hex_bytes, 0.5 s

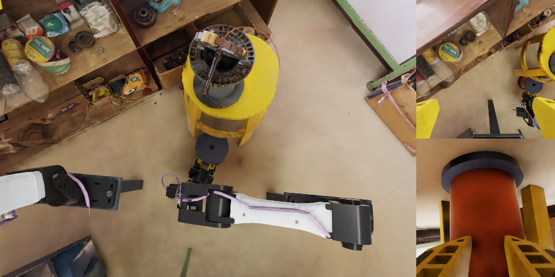R -9 935 65, 25 64 73, -92 -8 39, 33. L -346 257 247, 4 90 43, 100 -1 -7, 94. Camera 1041, 0 98 18, 100 0 0

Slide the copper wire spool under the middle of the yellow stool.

79380487285A7C3828A65800800800800800800000
